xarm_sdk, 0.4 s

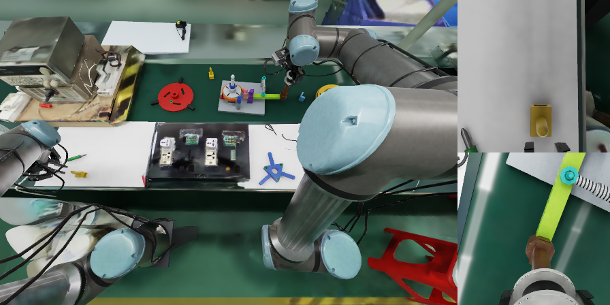R 677 -276 167, 8 -23 -97, 94 33 0, 54. L 268 670 94, 0 0 -100, -100 2 0, 20. Camera 76 1 753, 38 0 -93, 1 -100 0
right.set_servo_cartesian([677.2, -275.7, 167.0, 179.9, 14.1, 109.4])
right.set_gripper_position(526)
left.set_servo_cartesian([268.3, 669.6, 94.3, -179.9, -0.1, -91.3])
left.set_gripper_position(194)

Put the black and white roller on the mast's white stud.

right.set_servo_cartesian([677.2, -276.5, 155.5, 179.9, 14.1, 109.4])
right.set_gripper_position(136)
left.set_servo_cartesian([268.1, 669.4, 94.2, -179.9, -0.1, -91.3])
left.set_gripper_position(195)
